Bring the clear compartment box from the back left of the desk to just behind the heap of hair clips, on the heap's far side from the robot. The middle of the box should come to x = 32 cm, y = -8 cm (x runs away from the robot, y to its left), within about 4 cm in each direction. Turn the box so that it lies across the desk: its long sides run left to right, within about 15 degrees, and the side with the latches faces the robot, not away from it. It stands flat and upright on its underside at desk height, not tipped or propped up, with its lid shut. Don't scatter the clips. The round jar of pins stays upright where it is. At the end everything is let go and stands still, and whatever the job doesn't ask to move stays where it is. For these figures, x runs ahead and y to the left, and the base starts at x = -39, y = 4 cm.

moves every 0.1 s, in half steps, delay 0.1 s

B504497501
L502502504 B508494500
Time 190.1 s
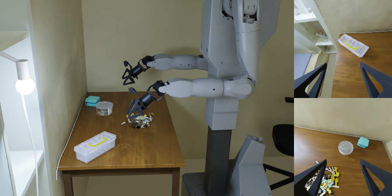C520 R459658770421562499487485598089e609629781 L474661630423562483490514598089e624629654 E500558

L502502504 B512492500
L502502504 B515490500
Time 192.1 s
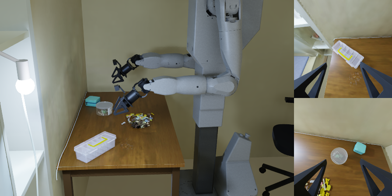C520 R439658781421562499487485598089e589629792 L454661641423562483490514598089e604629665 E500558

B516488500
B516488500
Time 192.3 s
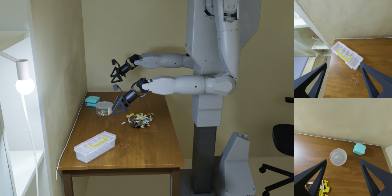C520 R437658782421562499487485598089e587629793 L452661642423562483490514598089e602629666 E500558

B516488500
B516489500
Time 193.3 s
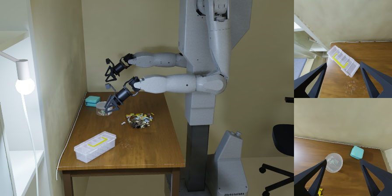C520 R426658788421562499487485598089e577629799 L442661648423562483490514598089e591629672 E500558

B517489500
B517488500
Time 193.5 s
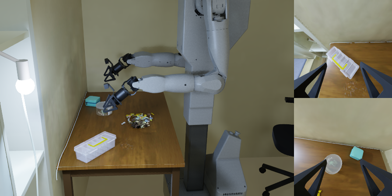C520 R424658790421562499487485598089e574629800 L439661649423562483490514598089e589629673 E500558

B516488500
B516488500
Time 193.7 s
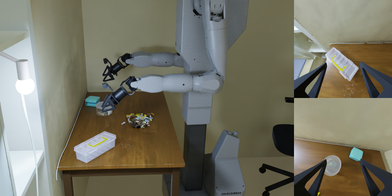C520 R422658791421562499487485598089e572629801 L437661650423562483490514598089e587629674 E500558

B516488500
B516489500
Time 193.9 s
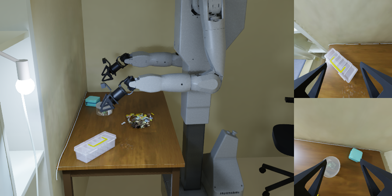C520 R419658792421562499487485598089e570629803 L435661652423562483490514598089e584629676 E500558

B516489500
B512491500
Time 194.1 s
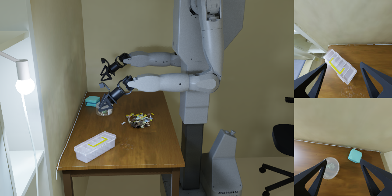C520 R418658793421562499487485598089e568629803 L433661653423562483490514598089e583629677 E500558

B508494500
B504497501
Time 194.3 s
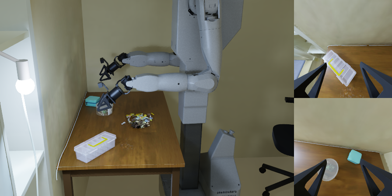C520 R416658794421562499487485598089e566629804 L431661654423562483490514598089e581629678 E500558

hold
hold
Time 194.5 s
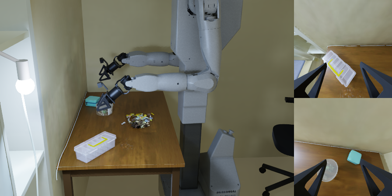C520 R415658794421562499487485598089e566629805 L431661654423562483490514598089e580629678 E500558

hold
L502514482493508487500
L505526464488516477500
L505530444483520470500
